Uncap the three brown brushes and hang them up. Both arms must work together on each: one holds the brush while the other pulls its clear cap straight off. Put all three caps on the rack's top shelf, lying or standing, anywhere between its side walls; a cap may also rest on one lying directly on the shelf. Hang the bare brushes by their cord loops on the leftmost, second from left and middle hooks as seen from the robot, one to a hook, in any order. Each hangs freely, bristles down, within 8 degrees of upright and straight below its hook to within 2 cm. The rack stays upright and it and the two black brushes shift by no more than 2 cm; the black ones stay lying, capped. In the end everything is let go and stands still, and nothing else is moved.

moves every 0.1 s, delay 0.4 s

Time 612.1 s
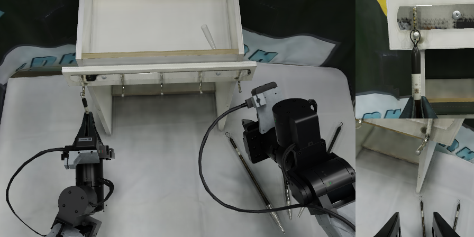C567 R542690330475568568594501534031 L456699339495479598600502506007

R504521495497497499500
R504521495497497499500
R504522496497497499500
R507536495494497498500
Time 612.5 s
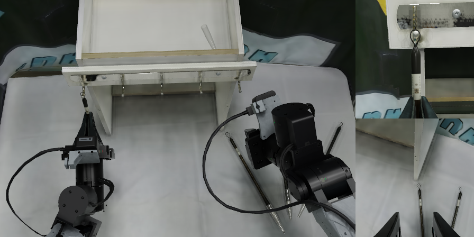C567 R545701328477574563594501534031 L457699339495479598600502506007

R505527496495497499500
R503528498495497499505
R503532499495496499505
R505543497492497497500
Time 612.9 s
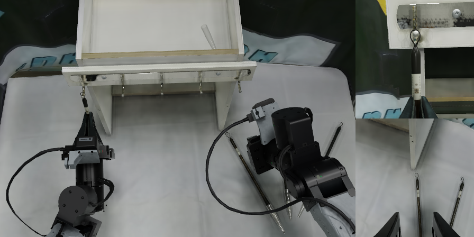C567 R548710327479579558594500535031 L457699340495479598600502506007

R503534497494497498500
R501532500494497499500
R500533503495497499500
R500542504493497498500
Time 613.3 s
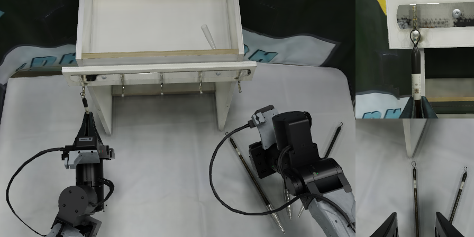C567 R551720326481583552594500535035 L457699340495479598600502506007

R498548505492497498500
R495545507493498498500
R494537509495498499500
R494530507496498499500
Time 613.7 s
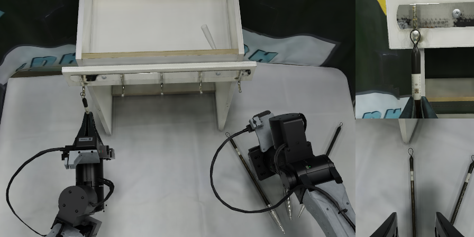C567 R552729326482587547593500536035 L457699340495479598600502506007

R494523506497498499500
R494518506
R494514506
R494510506500499500500
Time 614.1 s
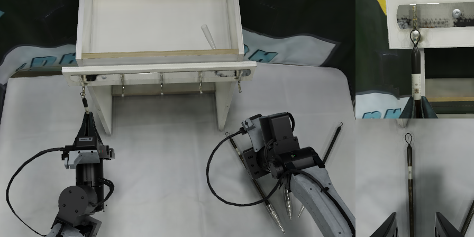C567 R552744329485591538593500537035 L457699340495479598600502506007

R494508506
R494508505499499500500
R494507505
R493505505
